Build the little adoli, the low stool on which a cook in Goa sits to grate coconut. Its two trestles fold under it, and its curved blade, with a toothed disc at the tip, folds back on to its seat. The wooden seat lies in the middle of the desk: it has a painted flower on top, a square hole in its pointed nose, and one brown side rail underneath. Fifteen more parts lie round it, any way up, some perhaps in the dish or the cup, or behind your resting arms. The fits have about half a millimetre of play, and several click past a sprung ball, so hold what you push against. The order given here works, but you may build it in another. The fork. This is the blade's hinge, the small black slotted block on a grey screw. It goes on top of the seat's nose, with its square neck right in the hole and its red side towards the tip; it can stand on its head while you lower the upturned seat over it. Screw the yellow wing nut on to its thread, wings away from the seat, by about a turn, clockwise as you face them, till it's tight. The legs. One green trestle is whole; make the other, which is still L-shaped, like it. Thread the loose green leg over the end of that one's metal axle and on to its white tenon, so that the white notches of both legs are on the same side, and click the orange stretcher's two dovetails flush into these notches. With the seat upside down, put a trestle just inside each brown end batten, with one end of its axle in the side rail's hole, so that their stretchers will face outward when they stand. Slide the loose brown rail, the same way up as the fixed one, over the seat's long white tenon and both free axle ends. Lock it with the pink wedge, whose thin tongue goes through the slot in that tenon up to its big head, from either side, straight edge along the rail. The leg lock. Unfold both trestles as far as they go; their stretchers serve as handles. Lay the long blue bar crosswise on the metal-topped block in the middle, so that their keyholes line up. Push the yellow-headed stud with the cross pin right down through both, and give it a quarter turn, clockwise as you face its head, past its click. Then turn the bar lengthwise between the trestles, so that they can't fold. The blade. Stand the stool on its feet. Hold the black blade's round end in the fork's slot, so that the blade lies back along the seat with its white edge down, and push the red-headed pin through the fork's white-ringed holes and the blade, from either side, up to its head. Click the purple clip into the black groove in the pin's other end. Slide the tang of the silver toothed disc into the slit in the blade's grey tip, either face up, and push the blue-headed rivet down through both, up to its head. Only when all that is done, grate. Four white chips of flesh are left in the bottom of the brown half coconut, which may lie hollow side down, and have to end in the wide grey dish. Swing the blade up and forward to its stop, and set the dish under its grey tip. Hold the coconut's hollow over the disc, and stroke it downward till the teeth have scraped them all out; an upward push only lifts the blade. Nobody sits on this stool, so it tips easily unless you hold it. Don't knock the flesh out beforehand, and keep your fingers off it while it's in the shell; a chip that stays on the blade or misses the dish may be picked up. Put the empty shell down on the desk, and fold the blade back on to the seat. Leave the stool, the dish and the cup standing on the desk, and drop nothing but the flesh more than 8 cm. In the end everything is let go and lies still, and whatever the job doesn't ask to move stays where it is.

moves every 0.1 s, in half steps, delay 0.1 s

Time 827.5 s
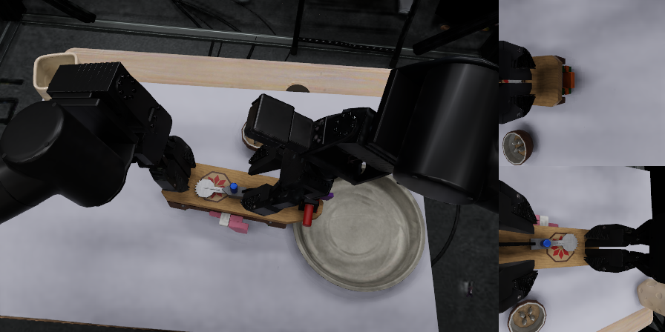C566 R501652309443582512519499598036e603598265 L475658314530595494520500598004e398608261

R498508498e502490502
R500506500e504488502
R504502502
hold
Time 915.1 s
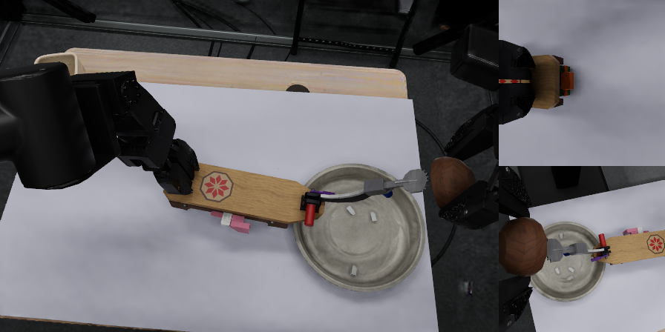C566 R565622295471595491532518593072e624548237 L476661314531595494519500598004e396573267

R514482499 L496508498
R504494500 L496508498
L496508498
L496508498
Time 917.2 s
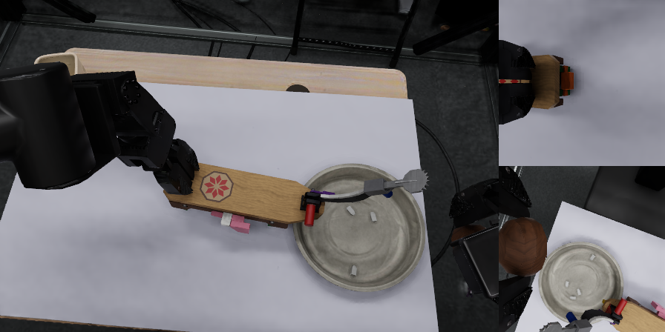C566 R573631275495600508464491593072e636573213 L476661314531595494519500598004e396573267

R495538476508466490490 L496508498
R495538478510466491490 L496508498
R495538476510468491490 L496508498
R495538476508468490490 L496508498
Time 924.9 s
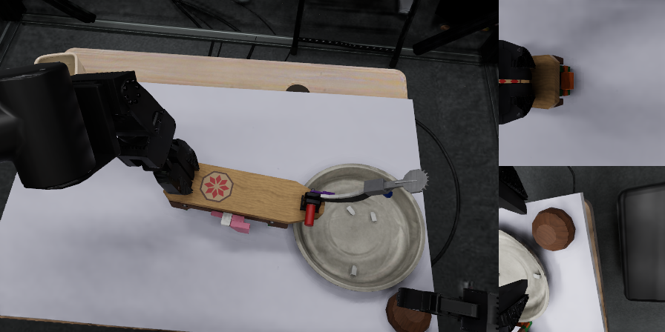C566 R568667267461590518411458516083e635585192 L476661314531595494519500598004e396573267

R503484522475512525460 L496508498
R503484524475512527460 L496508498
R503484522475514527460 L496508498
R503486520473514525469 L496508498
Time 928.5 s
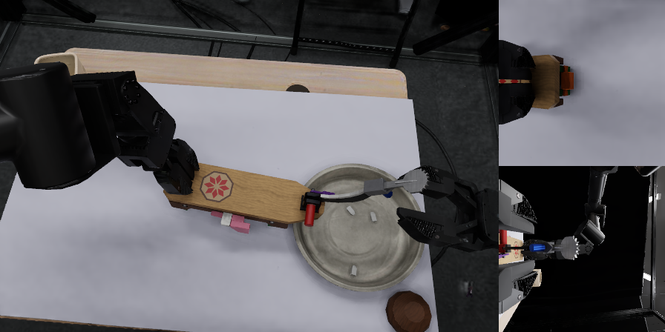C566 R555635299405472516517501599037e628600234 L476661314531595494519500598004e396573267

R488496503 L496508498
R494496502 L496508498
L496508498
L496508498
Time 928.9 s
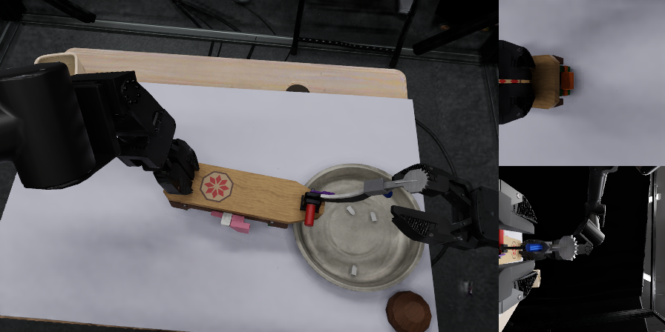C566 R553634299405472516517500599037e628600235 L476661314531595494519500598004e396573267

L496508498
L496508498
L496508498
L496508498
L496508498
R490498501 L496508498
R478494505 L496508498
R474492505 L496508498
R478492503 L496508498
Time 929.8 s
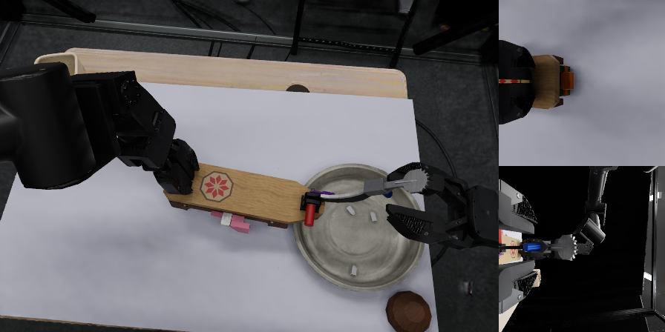C566 R551634300405472517517501598037e628599235 L476661314531595494519500598004e396573267

R484494503 L496508498
R490496501 L496508498
R490496501 L496508498
R486496501 L496508498
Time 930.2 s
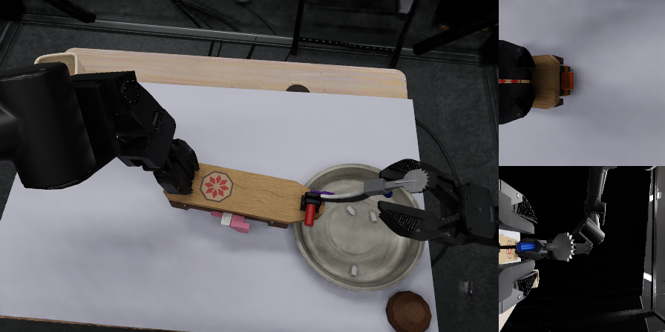C566 R548633301405472517517501599037e627599236 L476661314531595494519500598004e396573267

R484494501 L496508498
R486496501500500500500 L496508498
R492498502500502500487 L496508498
R496500500500500500487 L496508498
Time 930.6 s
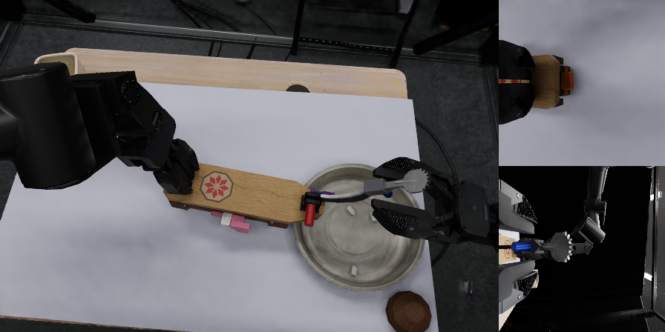C566 R546632301405472517518501598035e627599236 L476661314531595494519500598004e396573267

R500500498502500500490 L496508498
R500500500502500500495 L496508498
L496508498
L496508498
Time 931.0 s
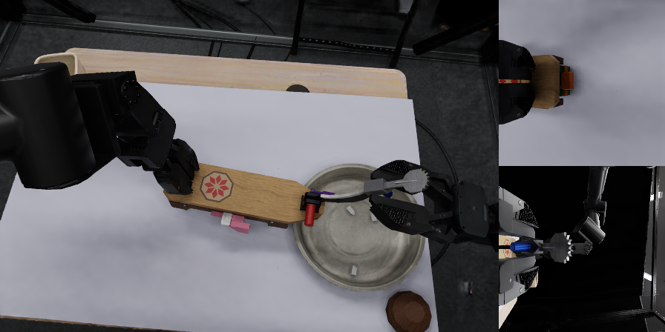C566 R546632301405472517518500598025e627599236 L476661314531595494519500598004e396573267

L496508498
L496508498
L496508498
L496508498
L496508498
L496508498
L496508498
L496508498
L496508498
L496508498
R500498500498500500494 L496508498
R500498500498500500494 L496508498
R500498500500500500488 L496508498
R500500500500500500489 L496508498
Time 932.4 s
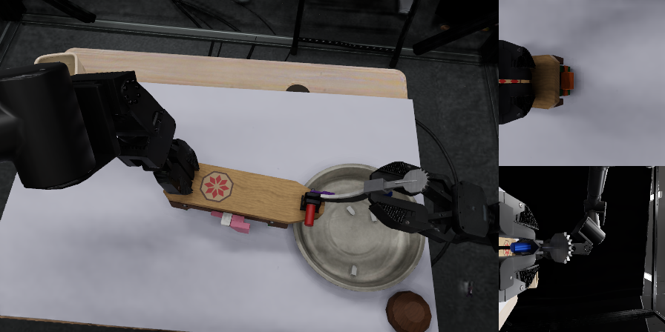C566 R545632301405472517518501598018e627599236 L476661314531595494519500598004e396573267

R500500500500500500491 L496508498
R500500500500500500494 L496508498
R500500500500500500494 L496508498
R500500500500500500504 L496508498
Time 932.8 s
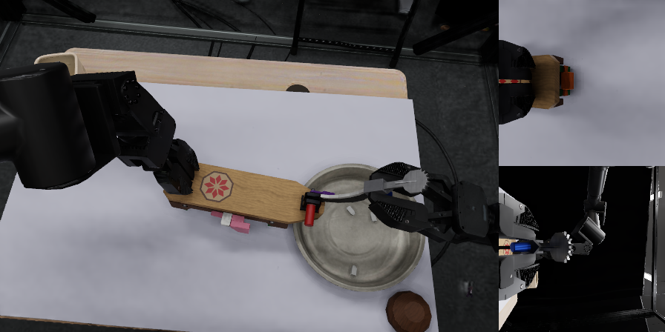C566 R545632301405472517518501598018e628598236 L476661314531595494519500598004e396573267

L496508498
L496508498
L496508498
L496508498
L496508498
L496508498
L496508498
R488492503499500490506 L496508498
R476482505497500482500 L496508498
R462474506495498474500 L496508498
R452470508494498470500 L496508498
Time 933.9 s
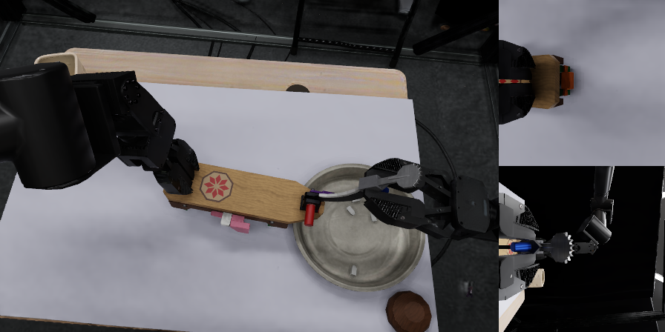C566 R541630302403484518518500598018e630592233 L476661314531595494519500598004e396573267

R441472509494498466500 L496508498
R436474507494500464500 L496508498
R432482507496498462500 L496508498
R432488507496498462500 L496508498
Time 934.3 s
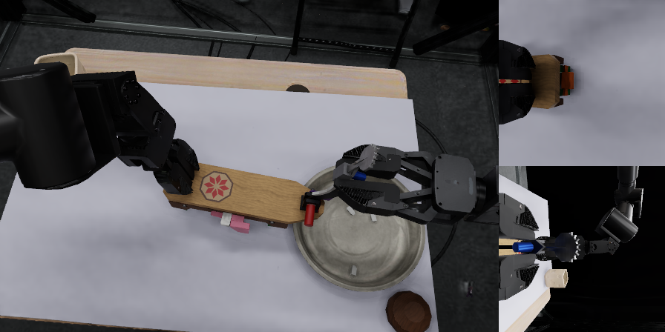C566 R531627304402508518518502598018e633583230 L476661314531595494519500598004e396573267

R429496508496498462500 L496508498
R430502506496498462500 L496508498
R432512507496498462500e475472557 L496508498
R436518507496496462500e465472568 L496508498
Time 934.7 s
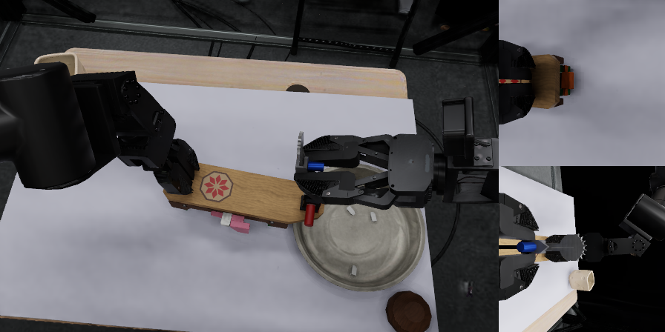C566 R517629307408537517519501598018e630575236 L476661314531595494519500598004e396573267

R438526507494496462500 L496508498
R444534507494498460500 L496508498
R452542508496498460500 L496508498
R456548508496498462500 L496508498
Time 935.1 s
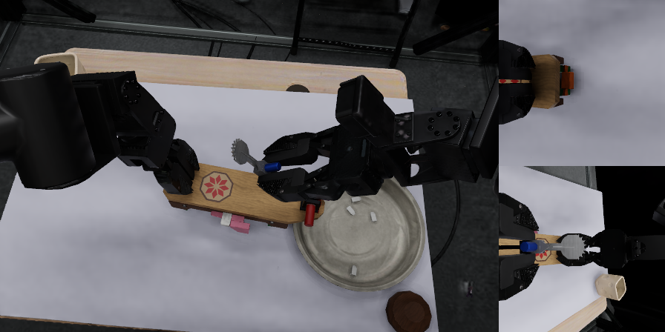C566 R505636308423562513518501598018e619568252 L476661314531595494519500598004e396573267

R464554506494500462500e414476576 L496508498
R470558506494500460500e408484569 L496508498
R482534503497500478500 L496508498
R490532503497500482500 L496508498
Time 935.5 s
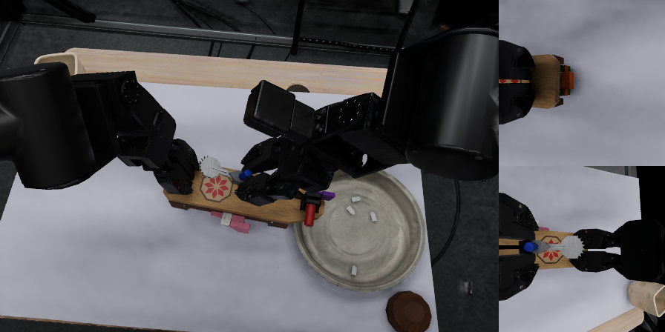C566 R499647309442581510518500598018e603562267 L476661314531595494519500598004e396573267

R494540504495500478500 L496508498
R492542502497498476500 L496508498
R496524504499500486500 L496508498
R498518502499502490500 L496508498
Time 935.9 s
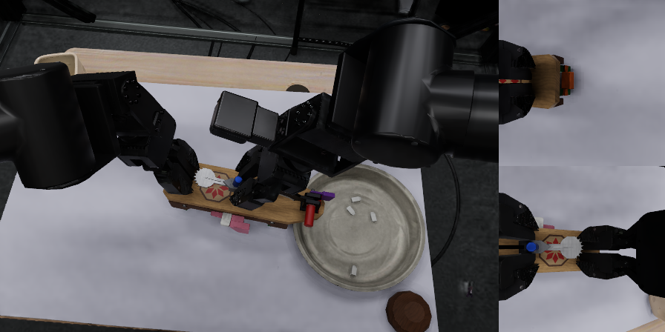C566 R497654309454588508517500599018e592561273 L476661314531595494519500598004e396573267

R500520502499502488500 L496508498
R500520500497500488500 L496508498
R500516500496500492500 L496508498
R500514500498500492500 L496508498
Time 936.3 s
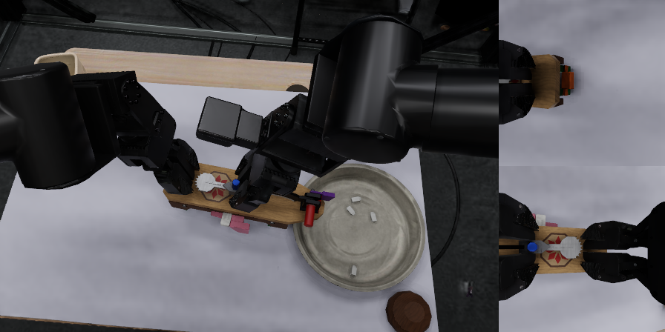C566 R497658309461592507518500598018e586560275 L476661314531595494519500598004e396573267

R500514500498500492500 L496508498
R500514500498500492500 L496508498
R500514500498500492500 L496508498
R500510500e492514506 L496508498
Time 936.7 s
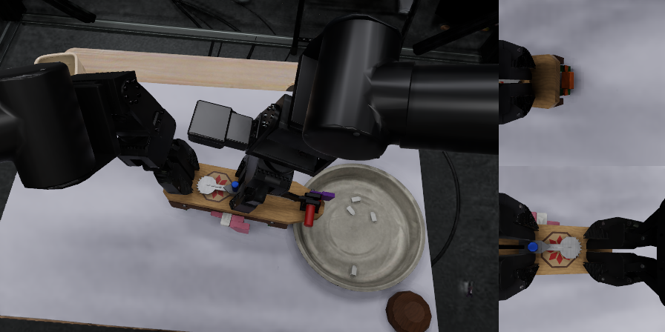C566 R497660309466594506518500598018e581560276 L476661314531595494519500598004e396573267

R502508498e502516504 L496508498
R502506498 L496508498
R502506498 L496508498
R502506498 L496508498
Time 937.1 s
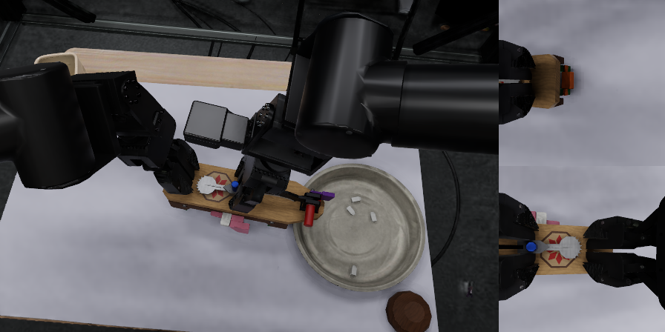C566 R497661309468594506518500598018e580561277 L476661314531595494519500598004e396573267

R502506498 L496508498
R502506498 L496508498
R502506498 L496508498
R502506498 L496508498
R502506498500500500517 L496508498
R502506498500500500517 L496508498
R502506500500500500514 L496508498
R504504502500500498506 L496508498
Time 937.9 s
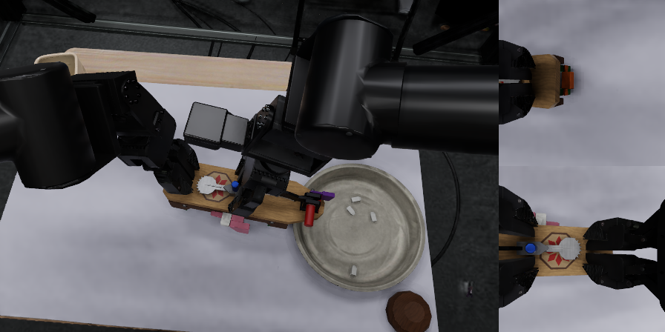C566 R497661309467594505517500598032e580562277 L476661314531595494519500598004e396573267

R504504502 L496508498
R502502500 L496508498
L496508496
R504502500 L496508496
R504502500 L496508498
R502502502 L496508498
R502502502 L496508498
R504502500 L496508498
R504502500 L496508498
R504502500 L494508498
L494508498
L496508498
L496508498
L494508498
L494502498
L496496498
L496490498
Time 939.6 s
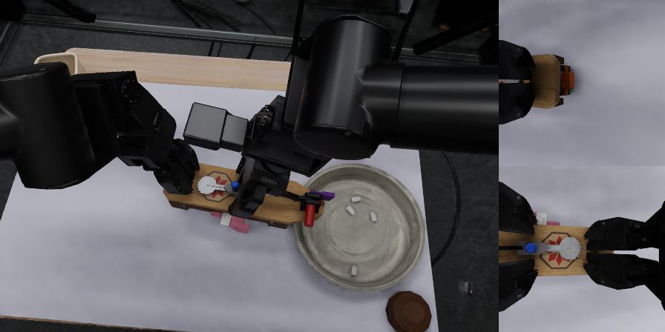C566 R497661309468595505517500598034e580562277 L476661314531595494519500598004e396573267

L496484498
L498484500
L498488502
R508484500 L478464503502500500527
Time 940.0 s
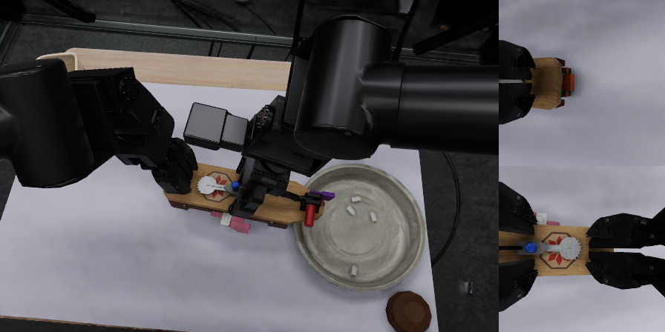C566 R497661309468595505517500598034e581561277 L475659314530595493519501598004e395572266

R514464499 L458440504502500500527
R524440499500500502505e535480484 L445426511502500500529
R532428498502500504505e547476478 L443426509502500500517
R544422498502500502505 L441424511502498498509
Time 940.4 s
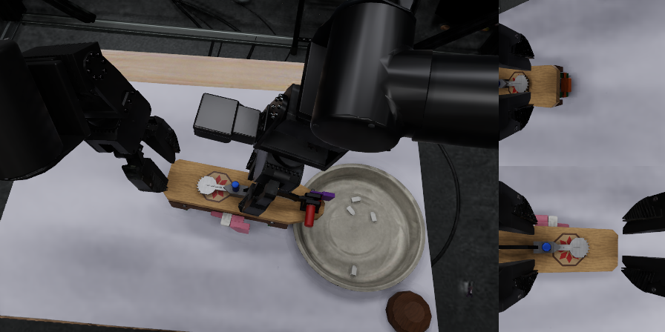C566 R504652309469595505518500598037e586557274 L466646314530595493520501598036e390569260

R548420494 L441424509
R532442500 L464456508
R514468501 L488484507
R504482496e512500495
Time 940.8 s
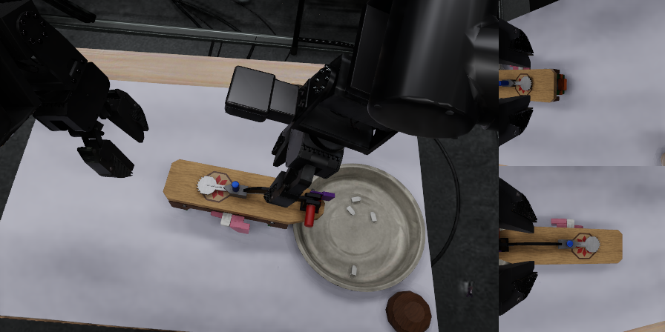C566 R511642308469595505518500598039e593553269 L459637315531595493519501598039e386567255

R504482500
R500484498
R502486498
R502486500
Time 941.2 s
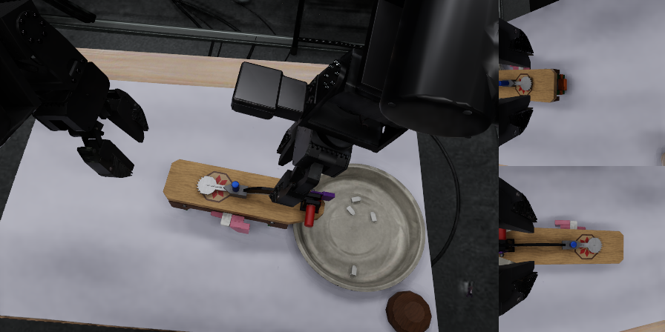C566 R513640308469595505518500598039e595552268 L459637315531595493519501598039e386567255

R500486502
R500486500
R500488500
R500488500
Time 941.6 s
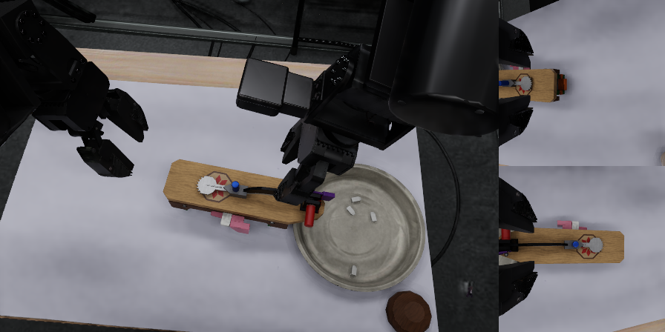C566 R514638308469595505518500598039e596551267 L458636315531595493519501598039e386567255

R500488500
R500488502
R498488500
R498488500
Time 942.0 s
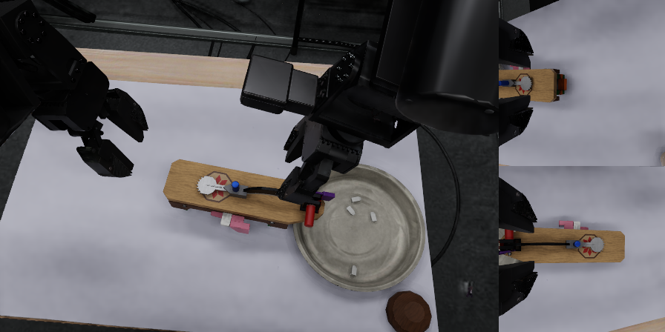C566 R515637308469595505518500598039e597551267 L458636315531595493519501598039e386567255

R500488500
R500488500
R500488500
R498490500
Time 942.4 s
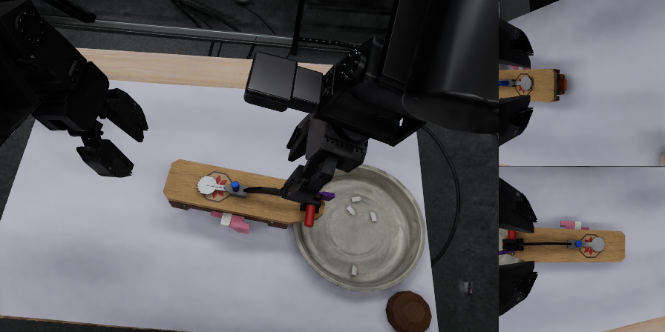C566 R516636308469595505518500598039e598550266 L458636315531595493519501598039e386567255

R496492500
R496494500
R496494500
R494494500
R494494500
R494494500
R494494500
R494494500
R496496500
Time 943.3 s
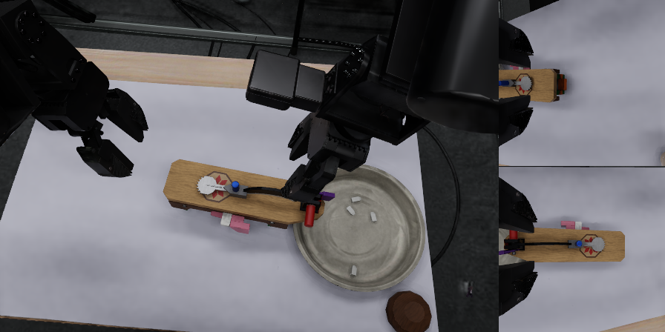C566 R517635308469595506518500598039e598550266 L458636315531595493519501598039e386567255

R496498500
hold
hold
hold
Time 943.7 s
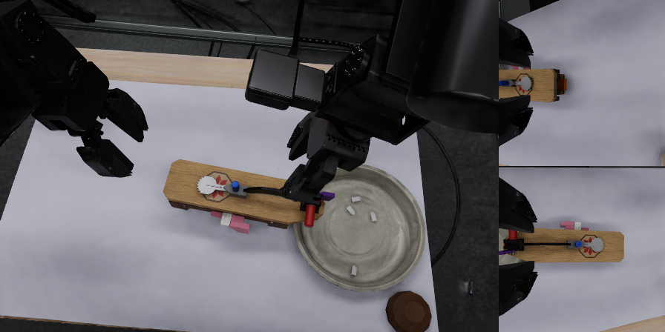C566 R516635308468595506518500598039e598550266 L458636315531595493519501598039e386567255

hold
hold
hold
hold
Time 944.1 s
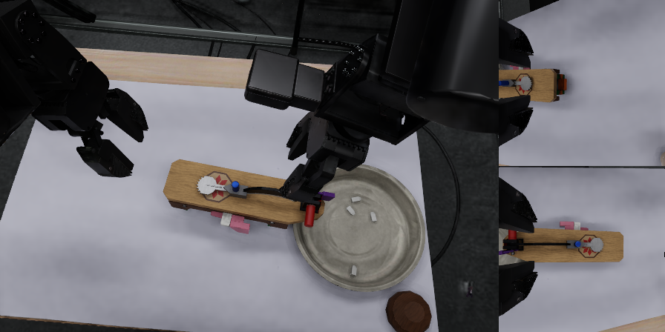C566 R516635308468595506518500598039e598550266 L458636315531595493519501598039e386567255

hold
hold
hold
hold
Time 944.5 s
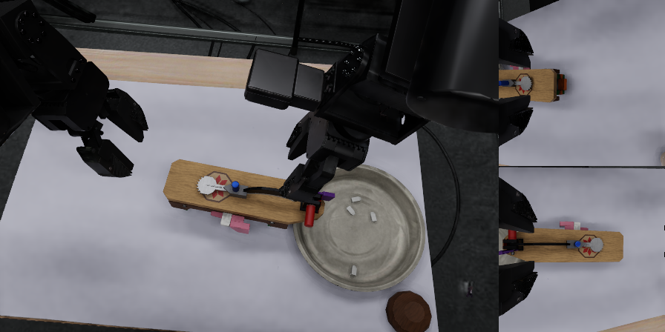C566 R516635308468595506518500598039e598550266 L458636315531595493519501598039e386567255

done
